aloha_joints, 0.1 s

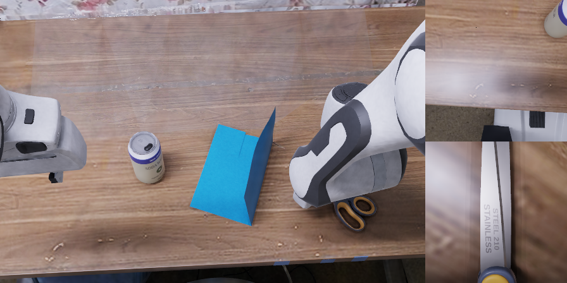R joints 0 22 -3 -148 -11 163 21, 403 -274 27, -12 -7 -99, 52 -85 0, 47. L joints 0 -39 1 -160 1 121 45, 327 256 311, 1 0 -100, 1 -100 0, 78. Camera 9 17 863, 54 -5 -84, -10 -100 0
[0.003, -0.680, 0.016, -2.785, 0.014, 2.113, 0.778, 1.00, -0.001, 0.388, -0.056, -2.586, -0.185, 2.849, 0.364, 0.60]

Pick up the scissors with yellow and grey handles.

[0.003, -0.680, 0.016, -2.785, 0.014, 2.113, 0.778, 1.00, 0.004, 0.419, -0.063, -2.576, -0.190, 2.874, 0.369, 0.61]
